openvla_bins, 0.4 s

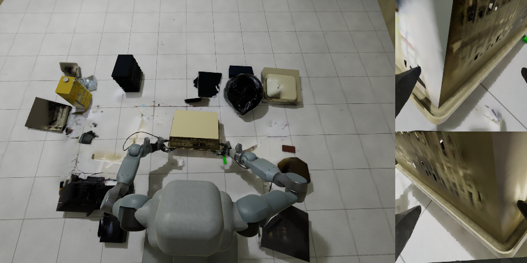R 128 119 1370, -73 -22 64, 67 -43 61, 101. L -187 98 1369, 78 -11 62, 57 52 -63, 101. Camera 1464, 2 -33 -94

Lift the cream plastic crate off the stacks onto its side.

130 86 99 132 124 141 255 132 86 98 130 132 114 255
